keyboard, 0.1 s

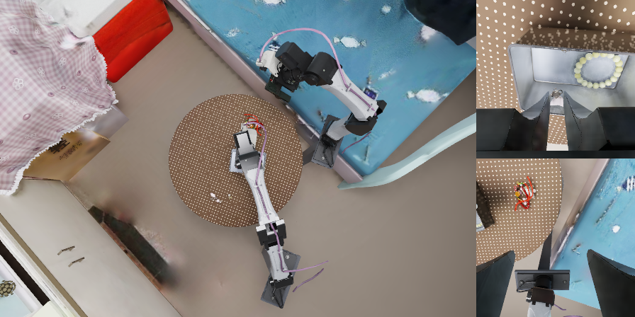R 146 1098 396, -45 88 16, 36 1 93, 87. L 9 1326 147, -10 97 23, 99 11 -7, 16. Camera 1405, -1 99 12, 100 1 0

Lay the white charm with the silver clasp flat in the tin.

L> f10 s1 x16
